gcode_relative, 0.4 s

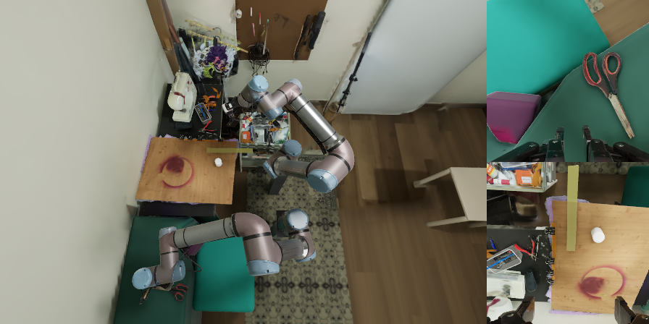R 378 -276 425, 49 0 -87, -1 100 -1, 88. L 682 491 136, -1 0 -100, 51 86 -1, 23. Camera 284 394 1450, 1 -38 -93, -100 -2 0

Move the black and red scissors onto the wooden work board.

T2 G91 G1 X2.7 Y15.9 Z-16.7 A0.0 B0.1 C3.1 S35.2
